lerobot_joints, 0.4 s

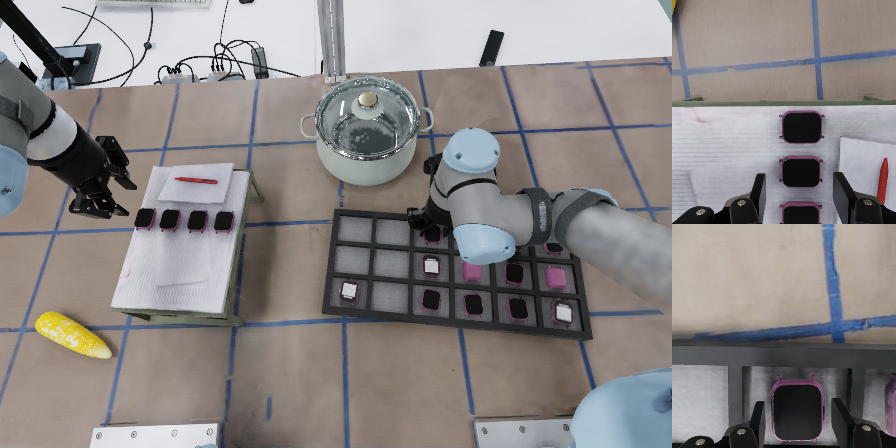R joints 93 -72 118 -137 -90 8, 498 -213 40, 1 0 -100, -8 -100 0, 49. L joints -74 -89 -104 -76 90 -69, 496 372 254, 0 0 -100, 100 -9 0, 50. Camera 178 -25 813, 41 4 -91, -2 -100 -5
{"right_j1.pos": 93.1, "right_j2.pos": -72.2, "right_j3.pos": 118.0, "right_j4.pos": -137.0, "right_j5.pos": -90.1, "right_j6.pos": 8.3, "right_grip.pos": 56, "left_j1.pos": -73.9, "left_j2.pos": -89.0, "left_j3.pos": -104.2, "left_j4.pos": -76.0, "left_j5.pos": 89.8, "left_j6.pos": -69.4, "left_grip.pos": 57}

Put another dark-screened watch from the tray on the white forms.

{"right_j1.pos": 93.2, "right_j2.pos": -71.3, "right_j3.pos": 118.2, "right_j4.pos": -137.7, "right_j5.pos": -90.1, "right_j6.pos": 8.4, "right_grip.pos": 22, "left_j1.pos": -73.9, "left_j2.pos": -89.0, "left_j3.pos": -104.2, "left_j4.pos": -76.0, "left_j5.pos": 89.8, "left_j6.pos": -69.4, "left_grip.pos": 56}
